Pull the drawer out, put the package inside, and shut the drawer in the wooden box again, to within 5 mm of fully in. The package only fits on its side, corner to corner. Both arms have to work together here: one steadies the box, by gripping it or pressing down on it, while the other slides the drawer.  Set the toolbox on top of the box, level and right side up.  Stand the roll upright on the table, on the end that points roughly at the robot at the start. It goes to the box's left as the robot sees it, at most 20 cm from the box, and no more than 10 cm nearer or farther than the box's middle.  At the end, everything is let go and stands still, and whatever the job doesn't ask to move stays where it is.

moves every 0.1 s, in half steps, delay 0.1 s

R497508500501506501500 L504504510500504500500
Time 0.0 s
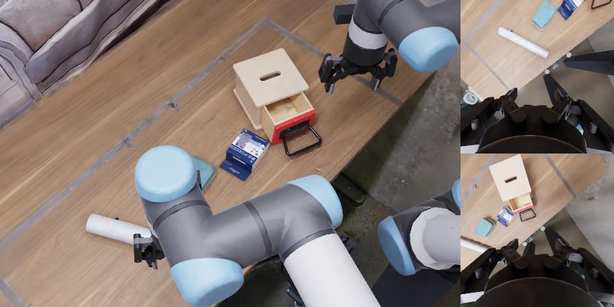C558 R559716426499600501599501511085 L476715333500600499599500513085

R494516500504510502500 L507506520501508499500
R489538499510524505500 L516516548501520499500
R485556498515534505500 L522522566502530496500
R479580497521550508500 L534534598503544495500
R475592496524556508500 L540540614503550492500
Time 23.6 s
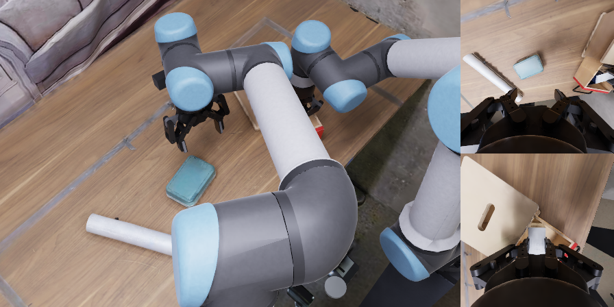C558 R536771452497600508584507447030 L482747415513597480584500555085

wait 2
R501500499500500500514
R500500500500500500512
R500500500500500500512
hold
R501486499
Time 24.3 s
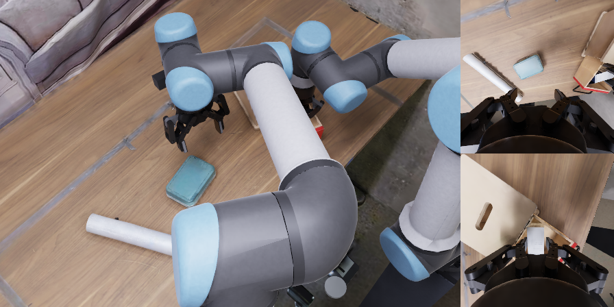C558 R536771452497600508584507447043 L482747415513597480584500555085

R501472499
R502444496
R502428496
R505434482506508500500
R507454469511516501500
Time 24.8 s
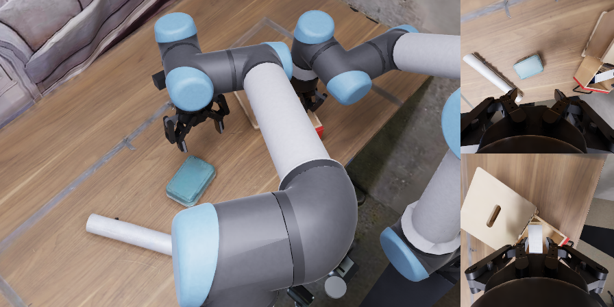C558 R536762451497600508584507447042 L482747415513597480584500555085

R515486441521532500495 L508502512
R519504425528540502495 L517504525
R525522405535550501491 L538508557
R527524398540552502500 L555514583
R527532398538552501492 L574518611
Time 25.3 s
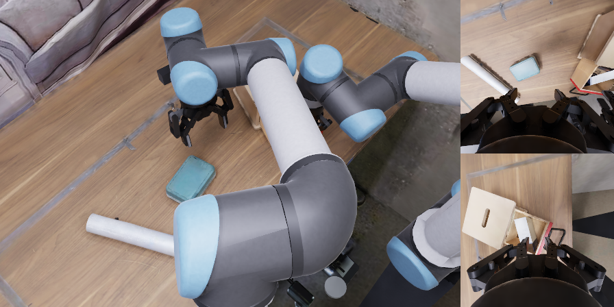C558 R540761436502596527567520428035 L485748421513597480584500555085

R526536402537550502500 L582522620
R520548423528540502494 L587522626
R518556439523532501500 L587524626
R514568471513520499500 L587524626
R512572489510514499500 L587524626
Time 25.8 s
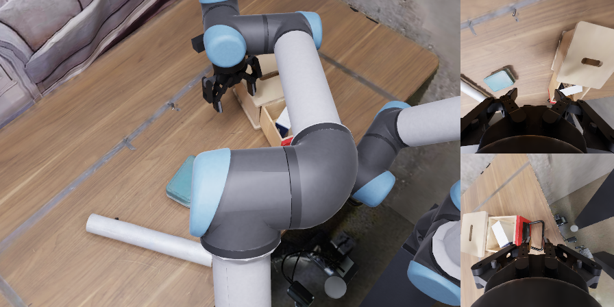C558 R545770418513587547540539417027 L503752448513597480584500555085

R512568513504506499500 L585522623
R511560522 L584522618
R510544523 L571522598
R508534515 L559524581
R505516506 L536530546
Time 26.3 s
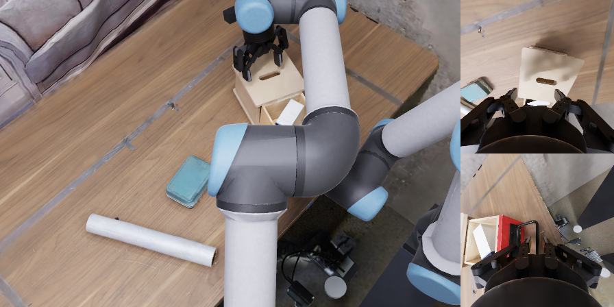C558 R547783421515586549537542417027 L519757473513597480584500555085

R503508503 L523538525
L511534503
L507528502
L506518498
L504516499
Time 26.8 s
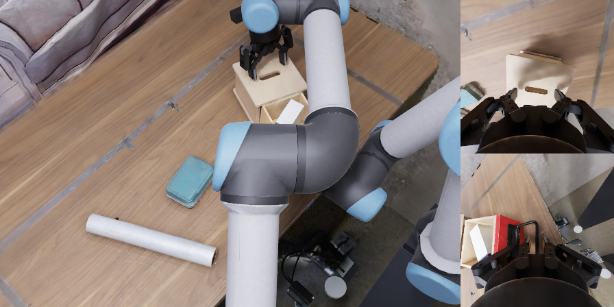C558 R548785422515586549537541417027 L522762478513597480584500555085

L506512500
L506512500
L506512498
L506512498
L504510496
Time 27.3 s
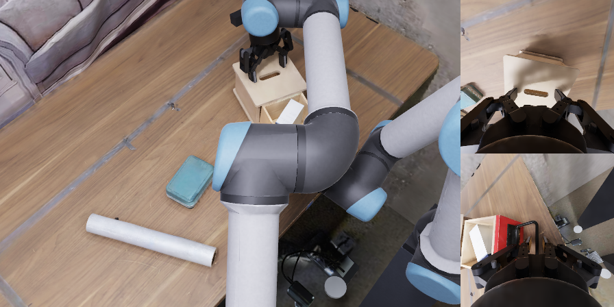C558 R548785422515586549537541417027 L522765478513597480584500555085

L504510496
L504510496
L504506496
L504504496
L506504498
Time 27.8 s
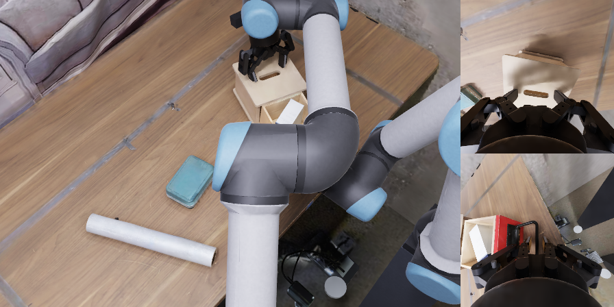C558 R548785422515586549537541417027 L522766478513597480584500555085

L504504499
L504502499
L504504499
L506504498
L504504499
R500500500500500500473 L504502499
R500498503499500499473 L504502499
R499498501499500499473 L503502497
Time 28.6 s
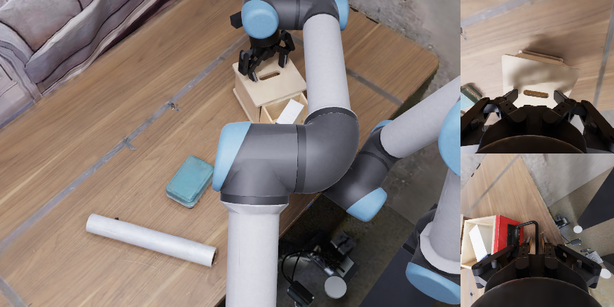C558 R548785422516586549537541417019 L522766478513597480584500555085

R499496501500500500488 L503502497
R497496505500500500493 L504502499
R494494514500500500493 L504502499
R489490521497500500493 L503502497
R487486525496500498493 L503502497
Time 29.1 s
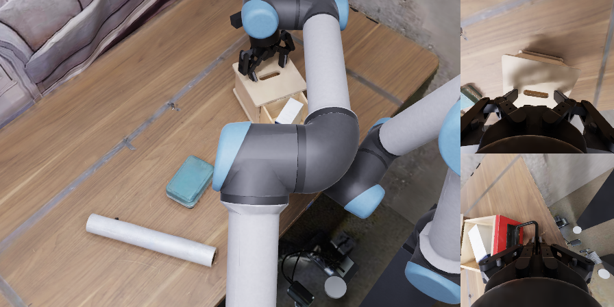C558 R547784423517586548537540416008 L522766478513597480584500555085

R486486529495500497493 L503502497
R485486532495500497493 L504502499
R484488536 L504502499
R482490540497500500493 L504502499
R477492547 L503502497
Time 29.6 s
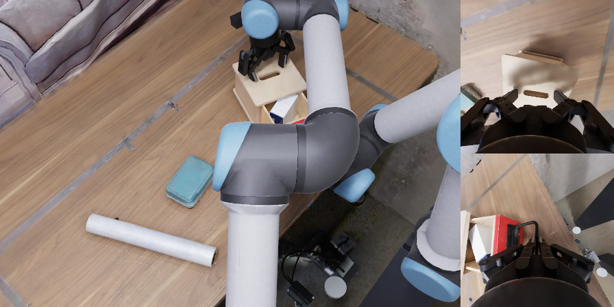C558 R545782430518588544538535415008 L522766478513597480584500555085

R476494551 L503502497
R476496551 L503502497
R476496551
R476496551500500500493
R476496551
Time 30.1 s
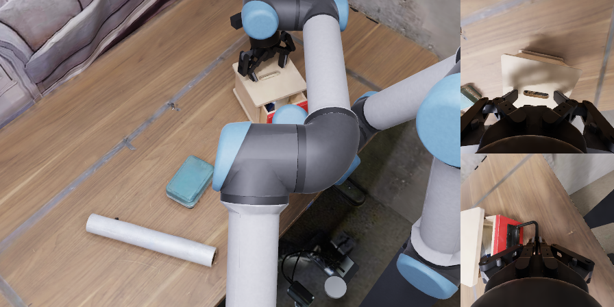C558 R540782440519588544538535414008 L522767478513597480584500555085

R480496544
R484496539
R489496526
R490498519
R492498512
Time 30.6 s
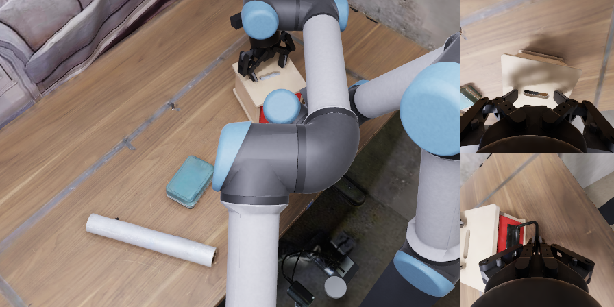C558 R536781449519588544538534414008 L522767478513597480584500555085

R492498512
R497498508
R498498504
hold
hold
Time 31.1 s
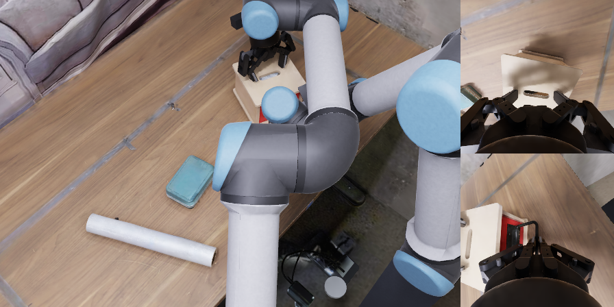C558 R535781450519588544538534414008 L522767478513597480584500555085

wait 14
L503484500
L503470500
L501438499
L500418494
L486418475501496499500
L471436456501492499500
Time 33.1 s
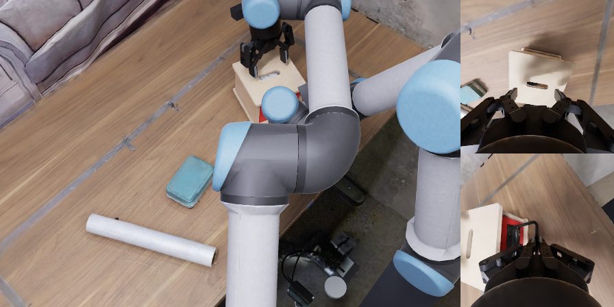C558 R535781450519588544538535414008 L522757477513597479584501555085

L446466425501486499500
L433484407501482499500
L420502386501478499500
L419506382501478499500
L417510379501478499500
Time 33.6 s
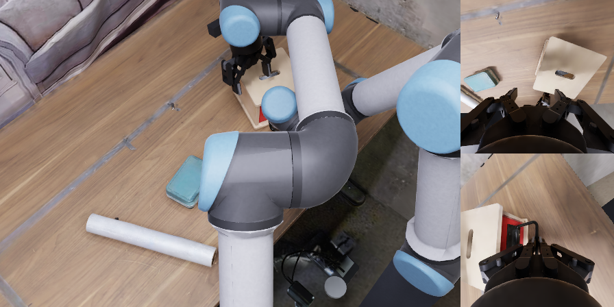C558 R535781450519588544538535414008 L509754458517597480576500564085

L415510380500478497500
R500500500497500500520 L414510379500476497500
R500500500497500500520 L414512379500476497500
R500500500500500500520 L417512379500476500495
R501500499500500500511 L417514379500478500495
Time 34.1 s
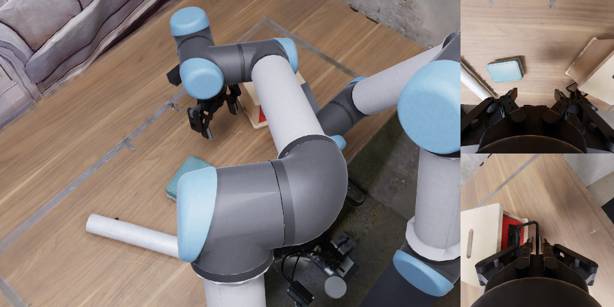C558 R535781450518588543538534414022 L490759430521596483564500577084

R499490493 L417514379500478500494
R498480486 L415514377500478497500
R486460472497498500500 L415514380500478497500
R478448463497496500500 L417514379500478497500
R449462452489486499509 L415516380501478499500
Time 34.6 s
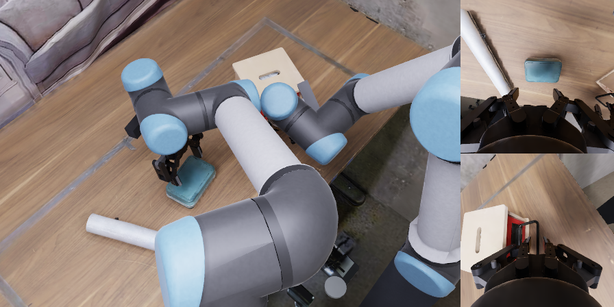C558 R534777449518588543538534414028 L474763405525596485551500586078

R428484446483478499509 L415516377501476499500
R398506436474468501519 L418514383501478499500
R384512429472462501511 L423514389500478500500
R373518423469458501521 L437510408500484500500
R373518423467458499512 L447510422500486500500
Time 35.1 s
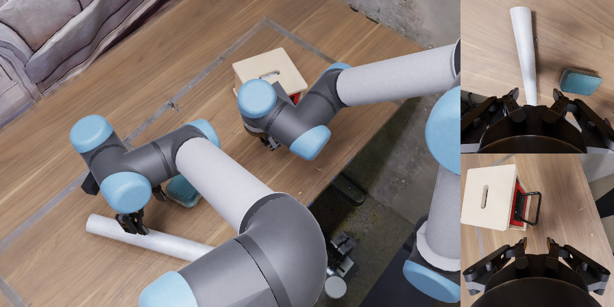C558 R513772435509594532556522420047 L454768377528595490534500594078

R373520423467460499522 L465504448501492499500
R373520423467460499511 L475502466500494500500
R385520428470462500519 L488496487
R395518433473464500511 L495496494
R418516447477472499514 L499496499
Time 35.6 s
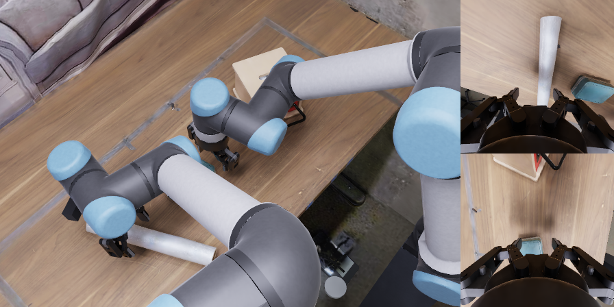C558 R487774420501599513576508436069 L447769367529595490529501596078

R430516455482478497506 L500496500
R458514471487486498507 L499494501
R472512477492490499500 L499494501
R492510488494494500500 L499494501
R498510494 L499496501
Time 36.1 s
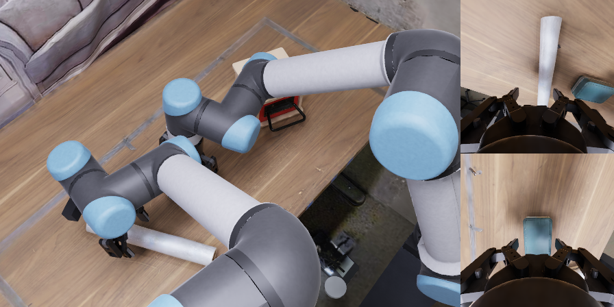C558 R472775412499600501586501448084 L447769367529595490529501596078

R503510497 L499496501
R503510497
R504510499
R504510499
R504508499
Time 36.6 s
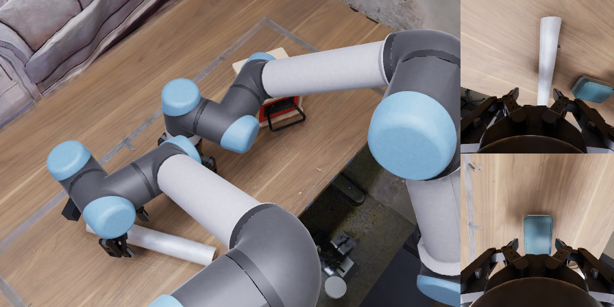C558 R472775411499600500586501449085 L447769367529595491529500596078

R504506499
R504506499
R504506499
R503506500
R503506500
R501504499
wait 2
R501516501500502500500
R504528502500504497500
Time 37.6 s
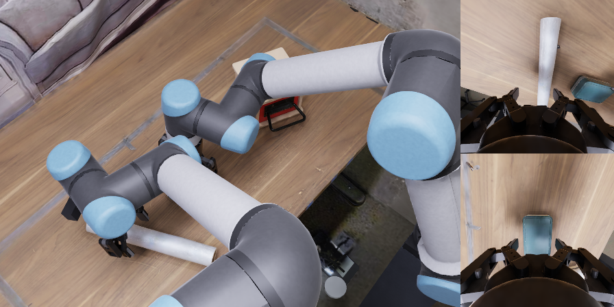C558 R472776411500600500586500449085 L447769367529595491529500596078

R504542502
R504546502
R501550501
R501550499
R501544499
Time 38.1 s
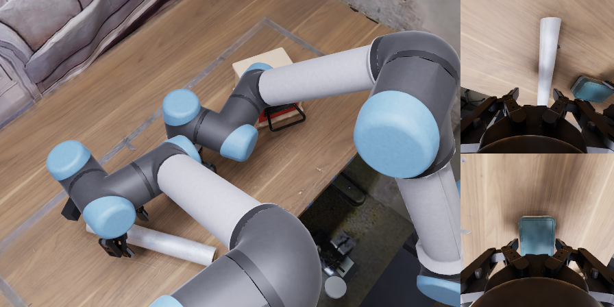C558 R472785411501600500585499448085 L447769367529595491529500596078

R503536500
R503522500
R503510500
R503502500500502500487
R503502500500502500487
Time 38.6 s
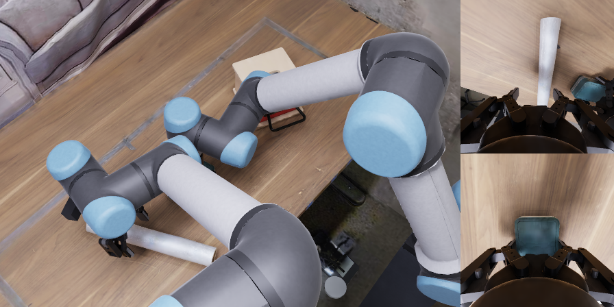C558 R473790411501600500585499448084 L447769367529595491529500596078

R501500501500500500476
R500498500500500500484
R501486501500500500484
R501472501500500500484
R506444510500502500490
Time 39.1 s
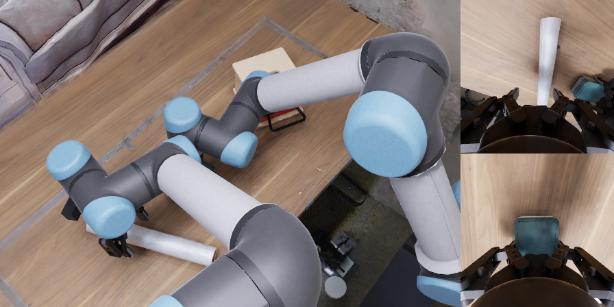C558 R473790411501600500585499447076 L447769367529595491529500596078

R513426521501506501490
R535414555501514501490
R555416580501520501490
R572418602500526500490
R576420604500526500490
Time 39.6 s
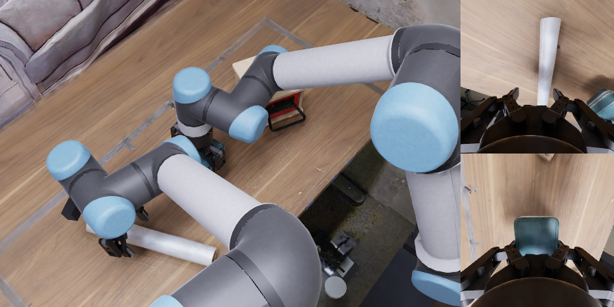C558 R478776418501600500582499442076 L447769367529595491529500596078

R579426607501528501490
R580430605501528501490
R583442608501528501490
R584450610500528500490
R585466614500530500490
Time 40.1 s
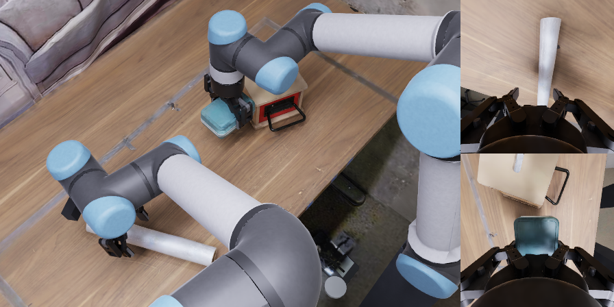C558 R497759444501600500566499425076 L447769367529595491529500596078

R587474616500530500490
R584482616501530501490
R581484613501528501490
R568494595501524501490
R558500580500520500490
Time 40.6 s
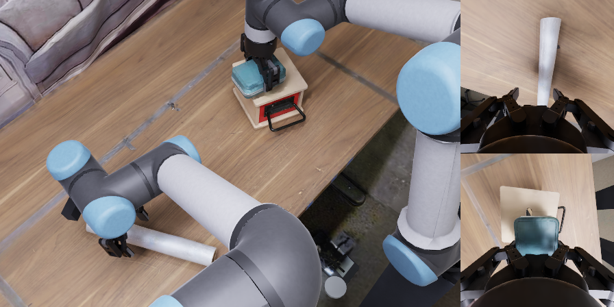C558 R516755469501600500548499412076 L447769367529595491529500596078

R535518549500512500490
R521530530500508500490
R506534510
R504528504
R501518501
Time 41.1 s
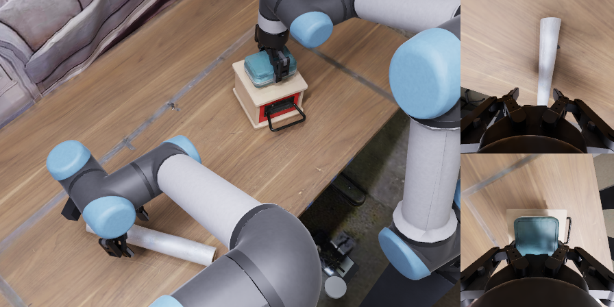C558 R522760477500600500541500409076 L447769367529595491529500596078

R503516500
R501510501
R503508500
R503504500
R501502501
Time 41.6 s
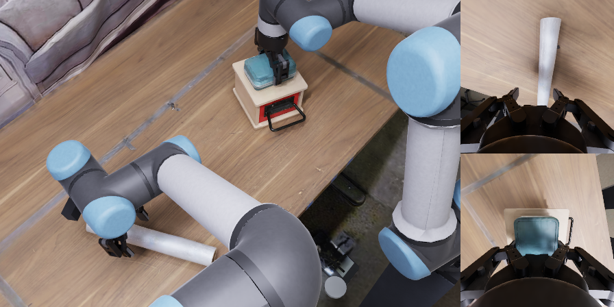C558 R522762477501600500541499409076 L447769367529595491529500596078

hold
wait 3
R501500501500500500514 L501510510
R501500501500500500509 L500520521
R501500501500500500509 L499538535
R501498501 L500550543
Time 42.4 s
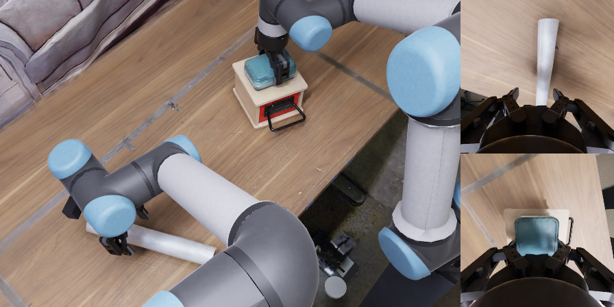C558 R522762477501600500541499409083 L447771369529595491529500596078

R500486500 L502556533
R500472500 L503556519
R501440501 L504552504
R501416501 L504554502
R519414515 L506546500
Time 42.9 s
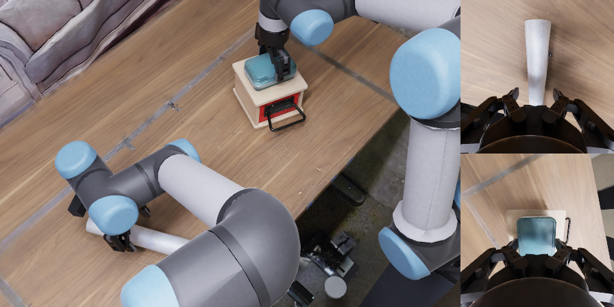C558 R523756477501600499541499409085 L446781375528596492529500596078

R537428529 L507542499
R566448551 L506526498499500499480
R581454562 L506518498499500499480
R581464562 L506508498499500499462
R569466554 L506508498499500499478
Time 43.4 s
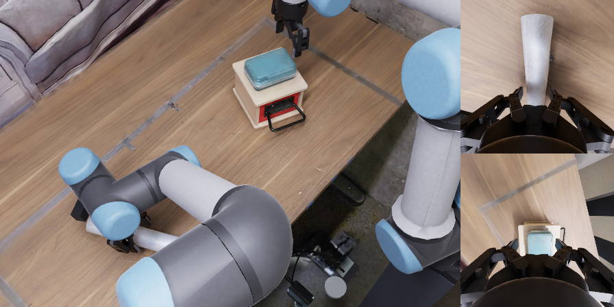C558 R532744485501600499541499409085 L446786375528596492529500596060

R545476535 L506506498499500499474
R531480523 L506506498499500499487
R514488509 L506492498499500499487
R507490505 L506478498499500499487
R500494503 L511454506503502500490
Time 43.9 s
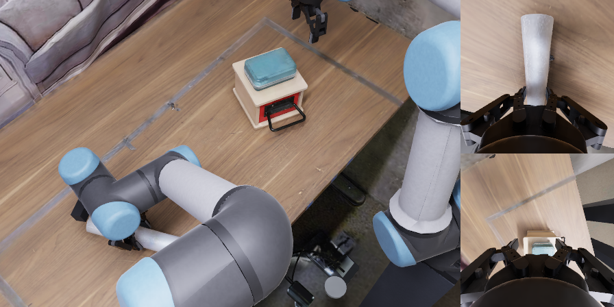C558 R543740492501600499541499409085 L446786375528596492529500596043

R499494501 L513438515507506505490
R500496500 L523434538516512515490
L532442552523516523490
L540450566527520527490
L541452568528520529490
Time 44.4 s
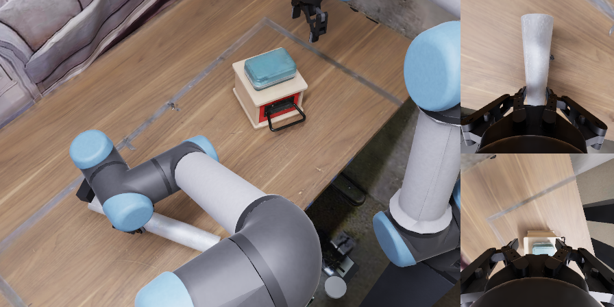C558 R543740493501600499541499409085 L449773380521598498534494594043

L540452569528522529490
L541452568529520530490
L541452568529522530490
L543454569529520530490
L541454568528522529490
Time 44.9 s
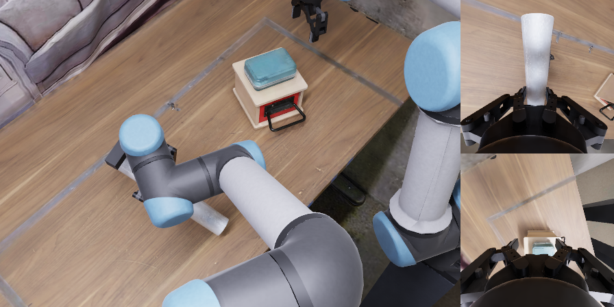C558 R543740493500600500541499409085 L458761397497598522553483583043

L541454568528520529490
L541454568529522530490
L543454569531522529490
L543458569529522530490
L541464568528520529490
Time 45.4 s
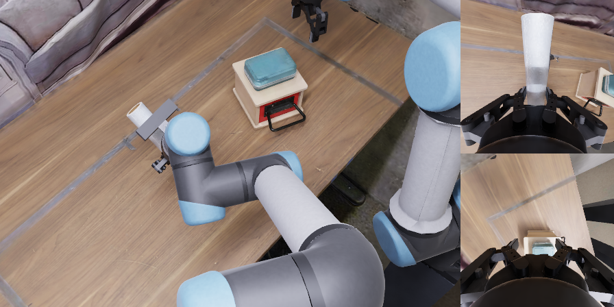C558 R543740493500600500541499409085 L467750413481587546569479569043

L541472568529520530490
L541480568528522529490
L544488568529522530490
L544494568527520530490
L543504566527520530490
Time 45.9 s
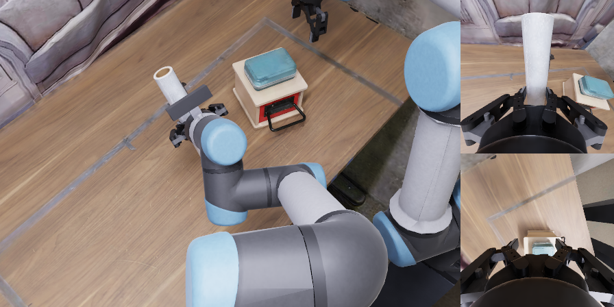C558 R543740493500600500541499409085 L476742429472567569584482552043

L541510568527520530490
L541516568528522531490
L544516571529522530490
L540516563524520527490
L536516556523516523490
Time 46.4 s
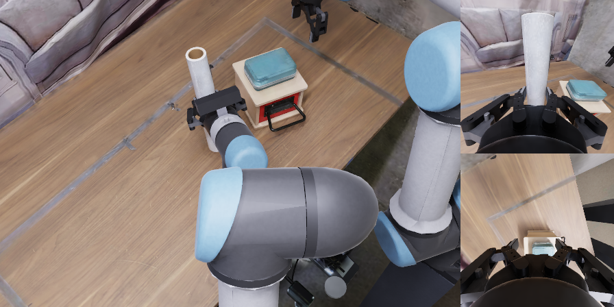C558 R543740493501600500541499409085 L484743444471543586594493535043

L526514538515512516490
L520512528511508512490
L511508512502504506490
L508508506
L504508502
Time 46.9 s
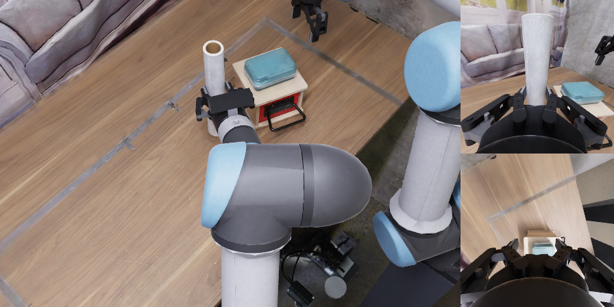C558 R543740493501600500541499409085 L488744451474530592596500528043

L504506502
L503506500
L503508500
L503508500
L503508500
L503506500
L503506500
L503506500
L503506500
L503506500
L503504500
L503504500
L501504499
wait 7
L500510500
L500518500501500501490
L500520500
L500516500
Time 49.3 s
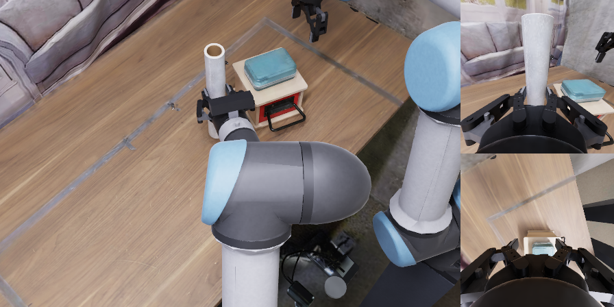C558 R543740493501600500541499409085 L489746451474531591596500528043

L500510500
L500510500
L499506501
hold
hold
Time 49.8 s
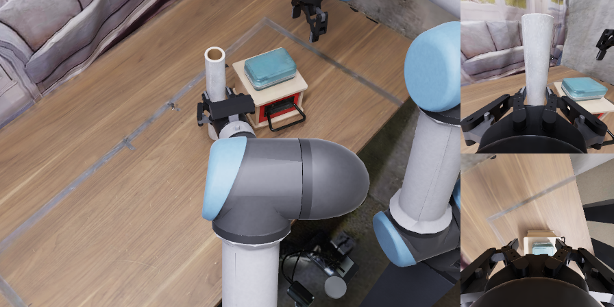C558 R543740493501600500541499409085 L489748451474530592596500528043

hold
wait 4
L500504500500500500540
L500504500500500500540
L500502500500500500540
L500502500500500500529
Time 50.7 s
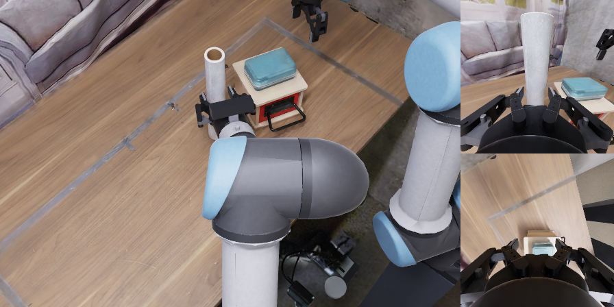C558 R543740493501600500541499409085 L489749451474530592596500528063

L503498489500500500516
L505496479
L514486453
L518478436
L523464418
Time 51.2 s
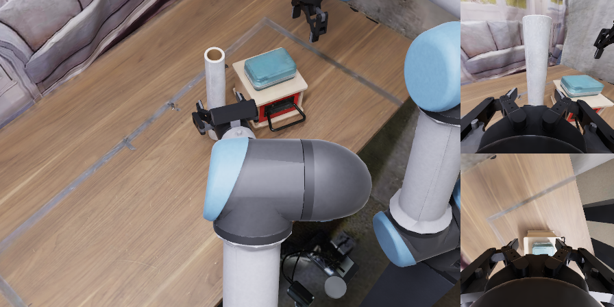C558 R543740493501600500541499409085 L490749446474530592596501527085

L523456415
L521454425
L519458437
L512468460
L509476471
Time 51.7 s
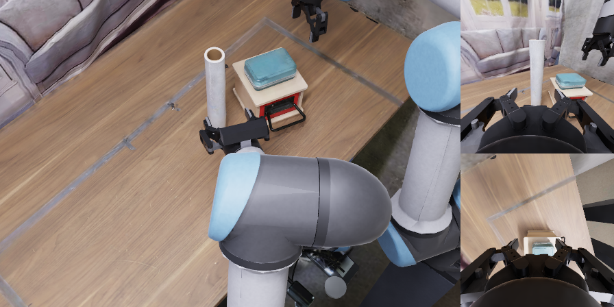C558 R543740493501600500541499409085 L495741429474530592596501527085

L503486489
L500490494
L500492500
L500492500
L500494500
